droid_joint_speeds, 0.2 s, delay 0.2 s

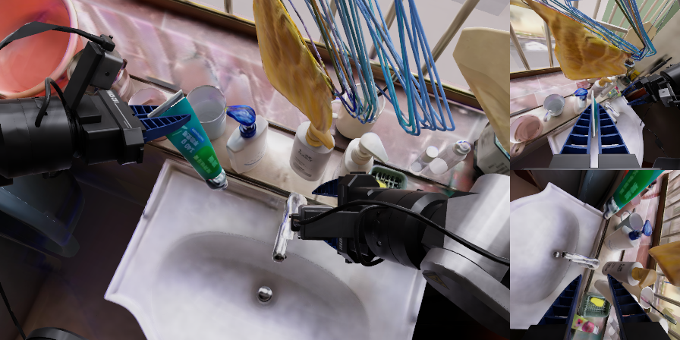R joints -101 -67 68 -114 72 -60 46, 358 4 198, 13 52 -84, 87 35 35, 48. L joints 27 85 60 -128 -60 -52 -97, 370 237 316, 64 -61 -46, -48 -79 37, 8. Camera 165 34 859, 31 13 -94, 39 -92 0

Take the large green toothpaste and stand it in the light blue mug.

[0.03, 0.00, 0.06, 0.09, 0.09, -0.14, -0.42, 0.53, 0.00, 0.00, 0.00, 0.00, 0.00, 0.00, 0.00, 1.00]
